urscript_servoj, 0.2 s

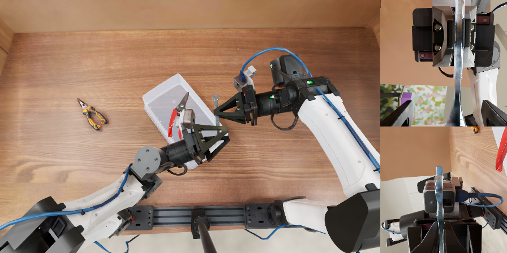R joints 8 87 69 -59 -75 20, 263 -48 272, -7 97 -25, -10 -26 -96, 5. L joints -45 76 18 68 26 -105, 201 -55 275, 32 -93 18, 11 23 97, 61. Camera 62 30 788, 31 -1 -95, -2 -100 0
servoj([0.1467, 1.5220, 1.2066, -1.0230, -1.3023, 0.3473]) # right
rq_move(241) # right
servoj([-0.7806, 1.3183, 0.3204, 1.1953, 0.4569, -1.8324]) # left
rq_move(90) # left

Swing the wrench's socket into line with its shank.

servoj([0.1456, 1.5277, 1.2031, -1.0251, -1.3074, 0.3390]) # right
rq_move(255) # right
servoj([-0.7414, 1.3502, 0.3361, 1.2316, 0.4835, -1.8508]) # left
